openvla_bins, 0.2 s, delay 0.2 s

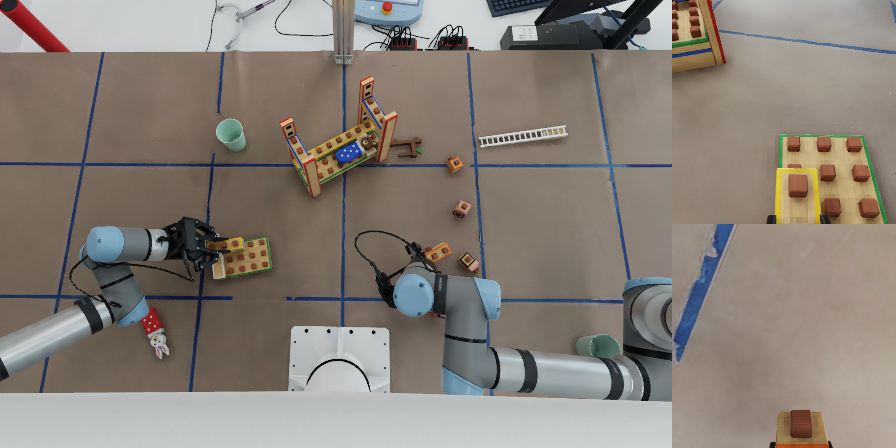R 234 97 1031, 28 -15 95, -46 -89 0, 32. L -303 59 1064, 65 6 75, 19 95 -24, 32. Camera 1103, -2 -24 -97

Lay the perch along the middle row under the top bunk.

124 120 122 157 88 179 1 128 128 129 128 128 128 0
